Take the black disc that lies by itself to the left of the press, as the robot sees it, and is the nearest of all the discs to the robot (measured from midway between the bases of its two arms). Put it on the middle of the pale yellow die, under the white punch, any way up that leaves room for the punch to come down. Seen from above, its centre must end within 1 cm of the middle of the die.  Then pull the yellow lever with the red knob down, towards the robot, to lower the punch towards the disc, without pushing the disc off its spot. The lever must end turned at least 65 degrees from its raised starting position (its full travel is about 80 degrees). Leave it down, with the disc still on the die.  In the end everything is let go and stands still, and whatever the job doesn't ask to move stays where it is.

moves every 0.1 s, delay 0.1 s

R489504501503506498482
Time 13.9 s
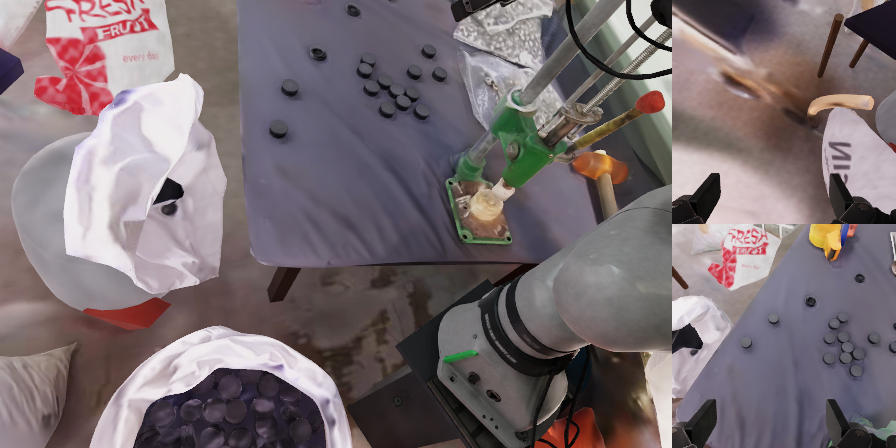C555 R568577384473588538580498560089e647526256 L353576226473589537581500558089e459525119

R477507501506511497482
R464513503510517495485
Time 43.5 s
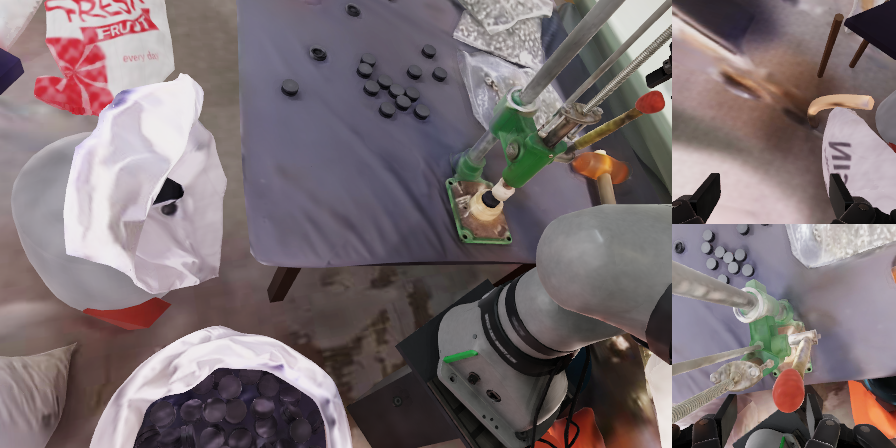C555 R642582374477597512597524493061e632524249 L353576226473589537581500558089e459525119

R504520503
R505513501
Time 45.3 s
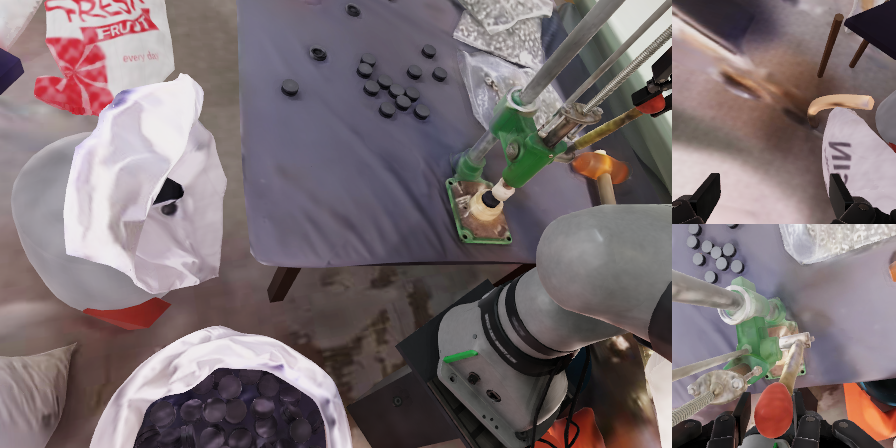C555 R644589375479597510597522493039e632522251 L353576226473589537581500558089e459525119

R496498501500500501470
R496498501500500501470
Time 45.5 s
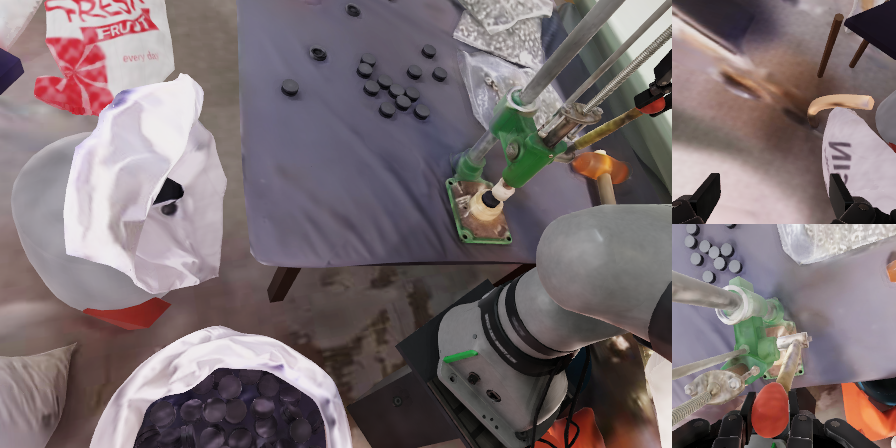C555 R644589375480597510597521493030e632523251 L353576226473589537581500558089e459525119

R496498501500500501470
R496498501
R496498501
R496498501
R496498501
R497500494
R499502488499500502490
R500507475497500502490
R501512462496500503490
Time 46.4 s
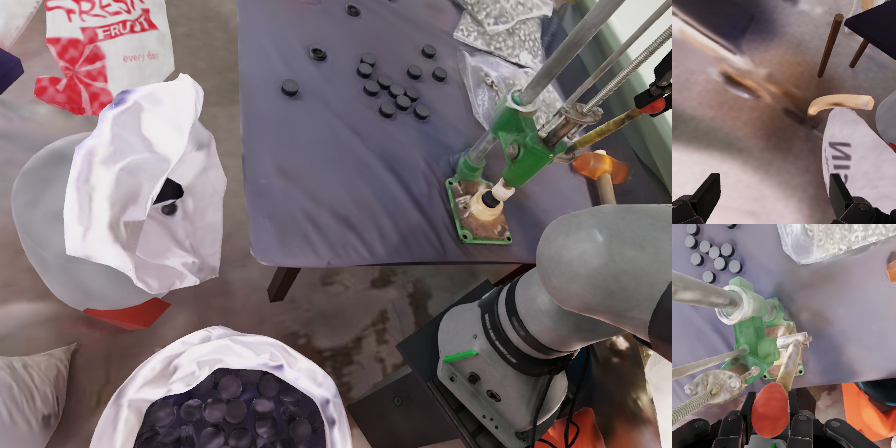C555 R644589375480597511597521493030e632523250 L353576226473589537581500558089e459525119

R502521448494500503490
R503529438493500503490
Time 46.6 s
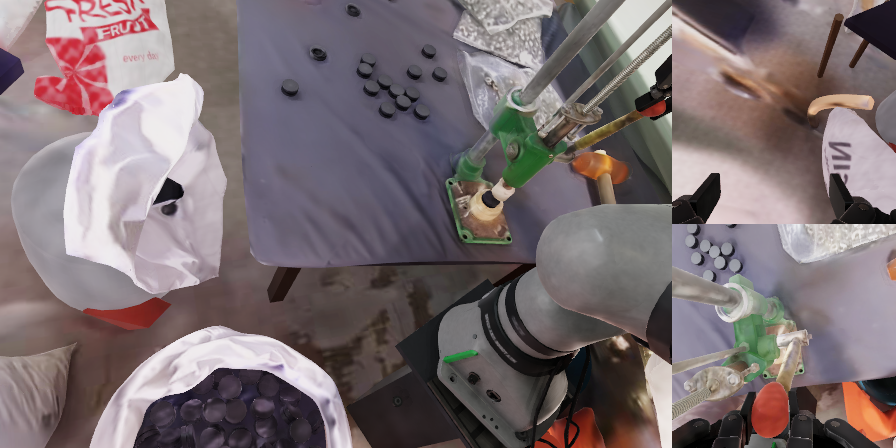C555 R644589373479597511597522492030e632525248 L353576226473589537581500558089e459525119

R503537435492499503490
R504543436492498502490
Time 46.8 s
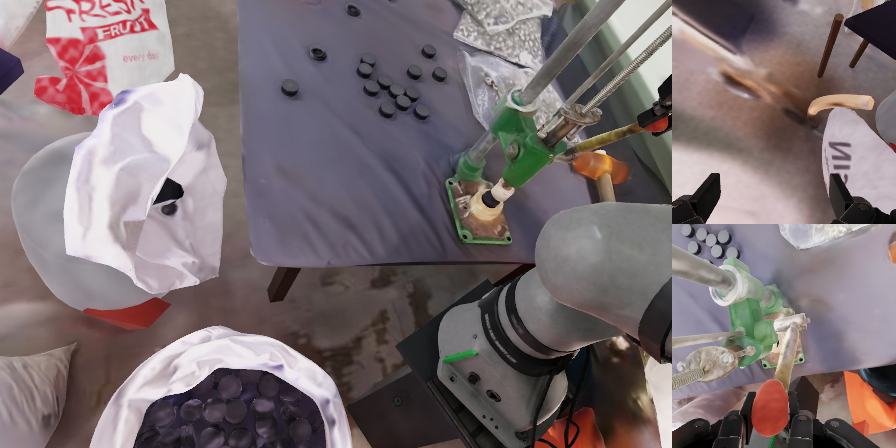C555 R645592366477597509597523491030e630528244 L353576226473589537581500558089e459525119

R504550441492498502490
R503555446492498502490
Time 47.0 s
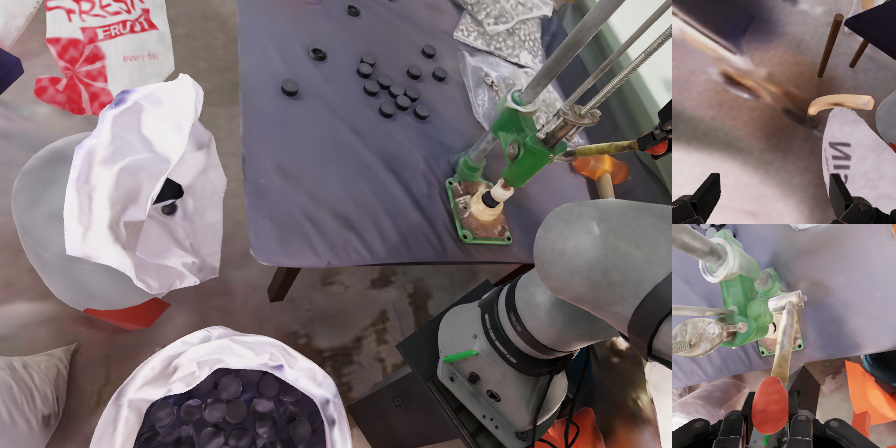C555 R646596358476597507596525490030e626532240 L353576226473589537581500558089e459525119

R503559454492498502490
R503562460492498501490
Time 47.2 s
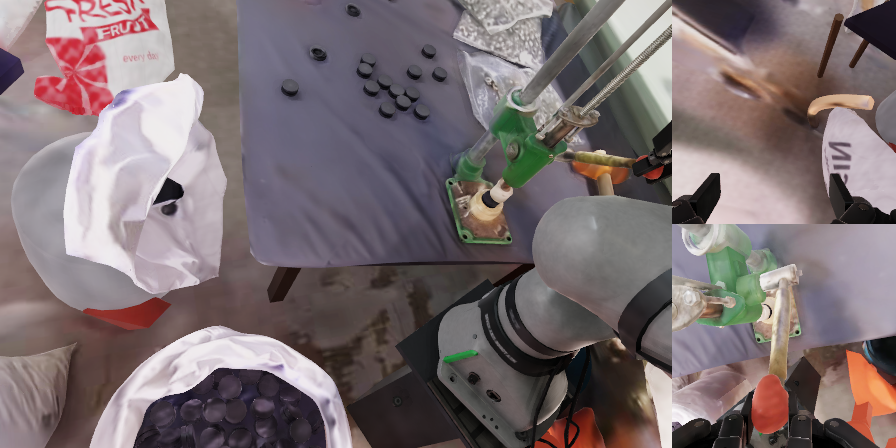C555 R646602352475597504596526490030e623536237 L353576226473589537581500558089e459525119

R502564468492498501490
R502565475493499501490
